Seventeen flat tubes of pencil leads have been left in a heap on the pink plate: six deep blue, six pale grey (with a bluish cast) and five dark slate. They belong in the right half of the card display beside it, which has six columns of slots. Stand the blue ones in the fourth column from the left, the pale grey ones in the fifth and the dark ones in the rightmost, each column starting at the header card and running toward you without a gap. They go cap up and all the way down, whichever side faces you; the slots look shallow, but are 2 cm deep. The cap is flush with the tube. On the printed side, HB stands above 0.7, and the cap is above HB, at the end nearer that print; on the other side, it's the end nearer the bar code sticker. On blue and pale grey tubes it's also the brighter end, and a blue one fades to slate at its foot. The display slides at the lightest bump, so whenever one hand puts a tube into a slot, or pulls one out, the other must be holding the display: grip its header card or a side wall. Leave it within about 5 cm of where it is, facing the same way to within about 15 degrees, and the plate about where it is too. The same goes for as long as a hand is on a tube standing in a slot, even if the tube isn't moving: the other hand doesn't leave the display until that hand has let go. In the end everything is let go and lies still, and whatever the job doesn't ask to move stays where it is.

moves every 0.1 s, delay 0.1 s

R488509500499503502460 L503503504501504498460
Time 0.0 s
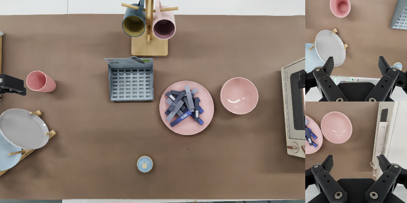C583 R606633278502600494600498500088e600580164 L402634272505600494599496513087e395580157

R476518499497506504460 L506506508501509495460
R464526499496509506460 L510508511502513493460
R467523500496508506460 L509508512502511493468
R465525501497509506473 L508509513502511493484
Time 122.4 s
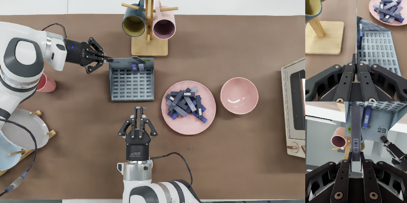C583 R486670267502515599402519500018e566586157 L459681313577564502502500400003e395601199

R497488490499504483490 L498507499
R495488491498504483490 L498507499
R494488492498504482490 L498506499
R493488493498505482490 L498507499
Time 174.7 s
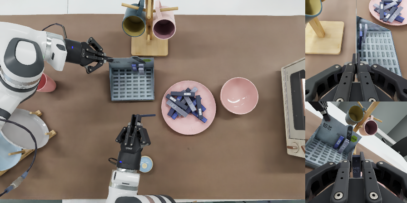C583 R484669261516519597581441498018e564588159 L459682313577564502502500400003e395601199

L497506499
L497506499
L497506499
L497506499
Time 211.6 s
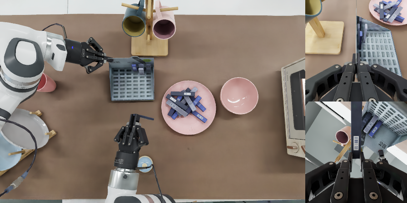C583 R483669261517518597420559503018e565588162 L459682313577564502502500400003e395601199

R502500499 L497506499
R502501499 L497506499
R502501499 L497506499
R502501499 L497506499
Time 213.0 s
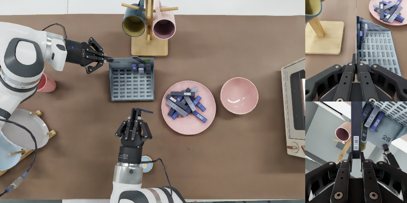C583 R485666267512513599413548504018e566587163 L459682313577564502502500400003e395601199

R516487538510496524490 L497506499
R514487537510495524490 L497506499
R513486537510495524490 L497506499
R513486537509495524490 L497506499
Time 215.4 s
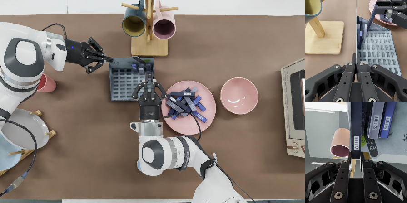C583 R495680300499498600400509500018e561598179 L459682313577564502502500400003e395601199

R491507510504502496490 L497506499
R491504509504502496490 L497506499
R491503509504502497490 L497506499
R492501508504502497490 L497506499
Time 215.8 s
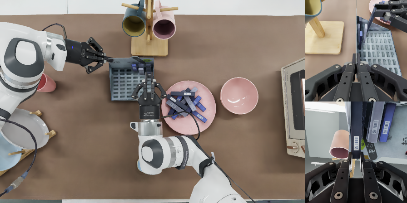C583 R495681301499498600400510500018e560599180 L459682313577564502502500400003e395601199

R492501508504502497490 L497506499
R492502507503501498490 L497506499
R493503505 L497506499
R496502503 L497506499
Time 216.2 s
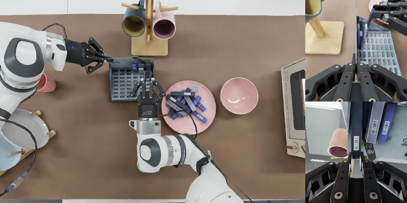C583 R493681302500495600401512501018e558601181 L459682313577564502502500400003e395601199

L497506499
R502498500 L497506499
R503498499 L497506499
R503498498 L497506499
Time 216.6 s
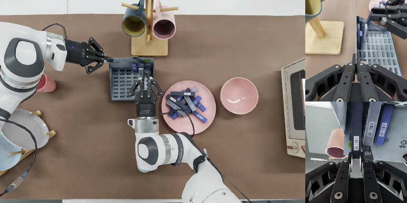C583 R492682303500494600401512501018e556602182 L459682313577564502502500400003e395601199

R503499498 L497506499
R503499498 L497506499
R503499498 L497506499
R503499498 L497506499
R503499498 L497506499
R503499498 L497506499
R503499498 L497506499
R503499498 L497506499
R502500498 L497506499
R502501498 L497506499
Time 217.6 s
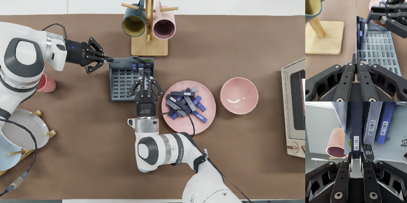C583 R492681303501494600401512501018e557602182 L459682313577564502502500400003e395601199

R501501498 L497506499
L497506499
L497506499
L497506499
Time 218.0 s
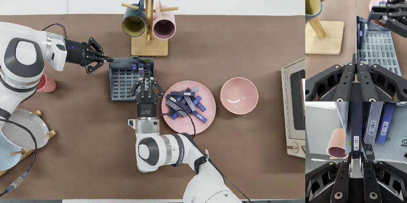C583 R493682303500495600401512501018e557601181 L459682313577564502502500400003e395601199

L497506499
L497506499
R500504500 L497506499
R500507500 L497506499
R500510500 L497506499
R500511501 L497506499
R499510501 L497506499
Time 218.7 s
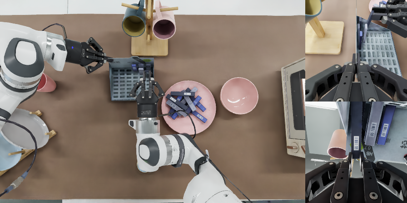C583 R493683302500495600401512501018e557601181 L459682313577564502502500400003e395601199

R498508502 L497506499
R498506502 L497506499
R497505502 L497506499
R497505500 L497506499
R498505498 L497506499
R498505496 L497506499
R498504493 L497506499
R496504494501500503490 L497506499
R494504494501500505490 L497506499
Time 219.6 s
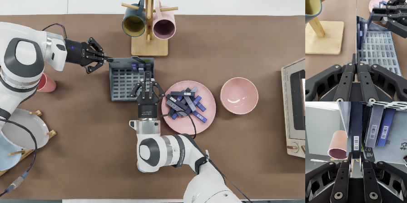C583 R494683302500496600401513501018e557601181 L459682313577564502502500400003e395601199

R493504495501499507490 L497506499
R492504496501499508490 L497506499
R493504497502499507490 L497506499
R495504498502499506490 L497506499
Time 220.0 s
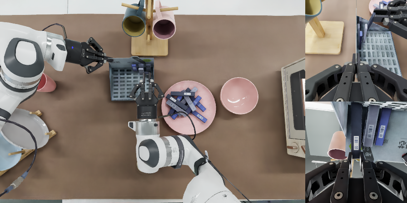C583 R493684301500496600400509500018e557601181 L459682313577564502502500400003e395601199

R499504499502499505490 L497506499
R502505499502499504490 L497506499
R504506500502499504490 L497506499
R504505500502499503490 L497506499
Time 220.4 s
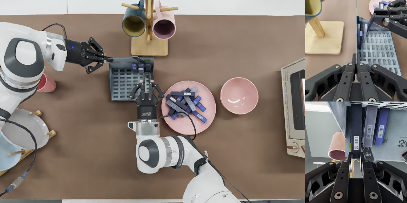C583 R493684301500496600400506500018e557601181 L459682313577564502502500400003e395601199

R504504502501499503490 L497506499
R503502503501499503490 L497506499
R504502504 L497506499
R504502504500499503490 L497506499
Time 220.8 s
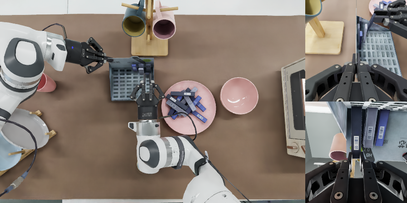C583 R493685301500497600400505500018e557601181 L459682313577564502502500400003e395601199

R504502504 L497506499
R504502504 L497506499
R504502504 L497506499
R503502504 L497506499
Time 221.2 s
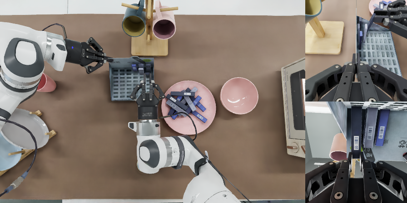C583 R494685301500497600400504500018e557601181 L459682313577564502502500400003e395601199

R503502504 L497506499
R502502503 L497506499
R501502503 L497506499
R501502502 L497506499
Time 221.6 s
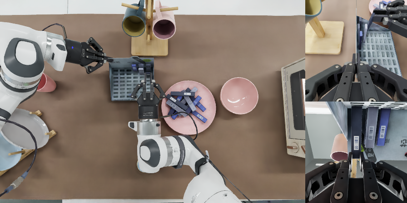C583 R494685301500497600400502500018e557601181 L459682313577564502502500400003e395601199

R501502502 L497506499
R501502501 L497506499
L497506499
L497506499
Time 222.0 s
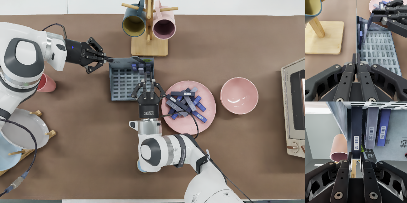C583 R494685302499497600400502499018e557601181 L459682313577564502502500400003e395601199

L497506499
L497506499
R500501504496501500490 L497506499
R500502508491500500490 L497506499
R500502512487500500490 L497506499
R499501515484501500490 L497506499
R498497511489502499514 L497506499
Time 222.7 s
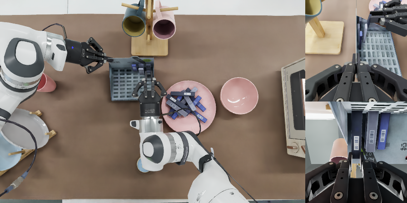C583 R495687304497504600400501497018e559600182 L459682313577564502502500400003e395601199

R498494507494503499514 L497506499
R497493503498503498514 L497506499
R496493501499503499509 L497506499
R493493500499503499500 L497506499
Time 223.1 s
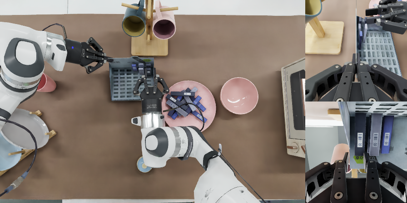C583 R496687306497511599400501497032e561599183 L459682313577564502502500400003e395601199

R491493499 L497506499
R490492498 L497506499
R490493498 L497506499
R493496499 L497506499
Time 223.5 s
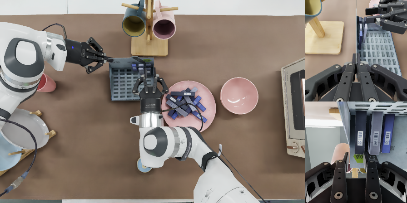C583 R495686306500512599400502499032e561599182 L459682313577564502502500400003e395601199

R497498499 L497506499
L497506499
R501492489498500501500 L497506499
R502482477496501503500 L497506499
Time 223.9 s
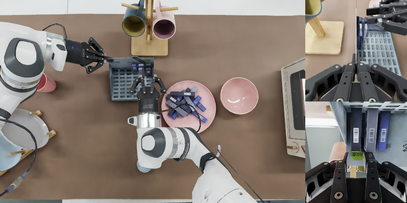C583 R494685306500512599400502499032e561599182 L459682313577564502502500400003e395601199

R503476472490502508500 L497506499
R507472469485502512500 L497506499
R514476473483503515500 L497506499
R521481479482504517500 L497506499
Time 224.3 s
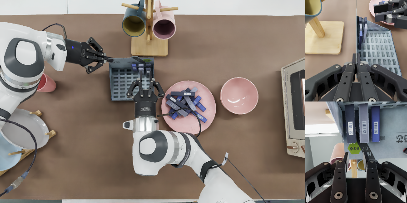C583 R492680300501523597400493502032e564595178 L459682313577564502502500400003e395601199

R528490484482505518500 L497506499
R531497488482506518500 L497506499
R532501489482508517500 L497506499
R531503489482509517500 L497506499
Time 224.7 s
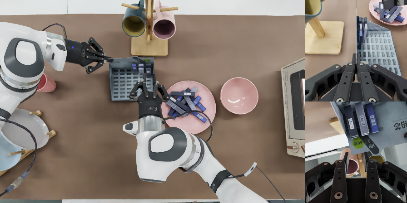C583 R496676297499541591404475510032e572589174 L459682313577564502502500400003e395601199

R530503489482509516500 L497506499
R530504489482510516500 L497506499
R531505489482511515500 L497506499
R532506489482512515500 L497506499
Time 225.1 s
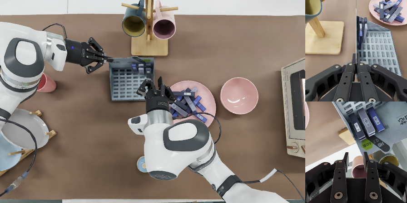C583 R502676295498558582412461525032e577587172 L459682313577564502502500400003e395601199

R532508489482512514500 L497506499
R532509488481513514500 L497506499
R532510487481513513500 L497506499
R531511486481514513500 L497506499
